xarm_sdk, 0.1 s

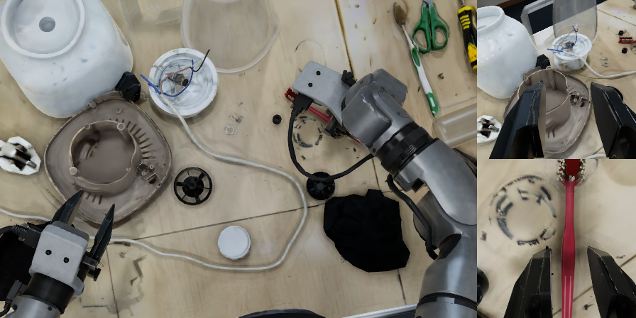R 340 -148 15, 10 14 -99, 75 -66 -2, 27. L 242 186 173, 83 -45 -34, -51 -85 -13, 35. Camera 113 30 964, 20 -3 -98, -14 -99 0
right.set_servo_cartesian([340.2, -147.9, 15.0, -179.0, -9.8, 48.2])
right.set_gripper_position(292)
left.set_servo_cartesian([242.2, 185.7, 173.5, -159.3, -68.7, -50.4])
left.set_gripper_position(378)

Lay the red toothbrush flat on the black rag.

right.set_servo_cartesian([339.1, -148.8, 12.2, -179.2, -9.6, 48.6])
right.set_gripper_position(301)
left.set_servo_cartesian([244.0, 166.6, 174.3, -156.3, -67.2, -55.2])
left.set_gripper_position(373)
